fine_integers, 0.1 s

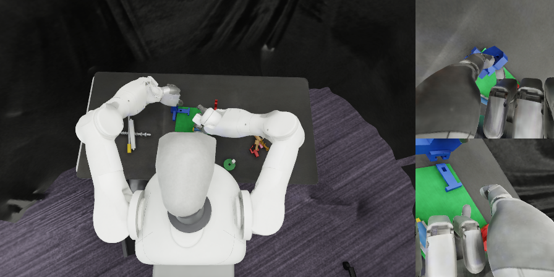R 493 -23 84, 71 60 -37, 37 13 92, 34, tips -40 -78 198, -37 -118 196, -17 -77 100, 3 -78 93, 23 -84 83. L 549 96 100, 49 -6 -87, -9 -100 2, 10, tips -40 85 193, -40 103 193, -20 75 101, 1 77 96, 18 80 85. Camera -9 -42 1240, 30 -2 -95, -2 -100 1
49285,-2274,8364,11181,20192,14626,3370,-4038,-7765,19755,-3712,-11804,19612,-1723,-7734,9981,272,-7841,9318,2263,-8373,8338,54942,9646,9950,29936,-1226,7946,1024,-4027,8505,19314,-3951,10300,19323,-1965,7494,10057,79,7699,9568,1805,8034,8535

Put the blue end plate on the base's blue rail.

49402,-2285,8051,11319,20173,14572,3604,-3999,-7849,19724,-3687,-11723,19590,-1723,-7734,9981,272,-7841,9318,2263,-8373,8338,54951,9943,9546,30001,-1263,7960,0,-4027,8501,19317,-3947,10291,19317,-1965,7493,10058,82,7694,9573,1801,8042,8529
